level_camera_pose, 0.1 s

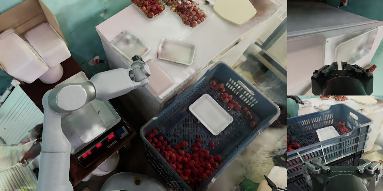R 555 951 27, -26 61 75, 95 2 31, 102. L -21 1039 635, 2 67 74, -61 -57 54, 11. Camera 1283, 0 93 36, 100 0 0
R639738257474561575595502531102 L495760409502567574439443554011

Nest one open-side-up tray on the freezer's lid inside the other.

L497757406503569572428451550024
